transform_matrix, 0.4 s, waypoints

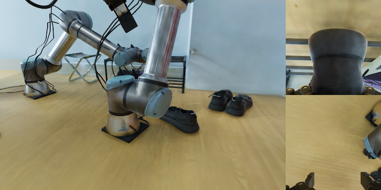R -214 -621 420, 31 -38 -87, 78 62 0, 87. L 541 -231 103, 76 30 -58, -37 93 0, 77. Camera -482 -831 426, 76 53 -38, 57 -82 -1
right matrix: -0.540 0.783 0.309 -0.214 0.683 0.622 -0.382 -0.621 -0.491 0.004 -0.871 0.420; gripper: 0.087
left matrix: -0.542 -0.367 0.756 0.541 -0.217 0.930 0.297 -0.231 -0.812 -0.003 -0.584 0.103; gripper: 0.077

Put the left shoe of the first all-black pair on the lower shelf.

right matrix: -0.540 0.783 0.308 -0.214 0.682 0.622 -0.384 -0.621 -0.492 0.003 -0.870 0.421; gripper: 0.088
left matrix: -0.544 -0.379 0.749 0.544 -0.223 0.926 0.306 -0.229 -0.809 -0.001 -0.588 0.098; gripper: 0.038
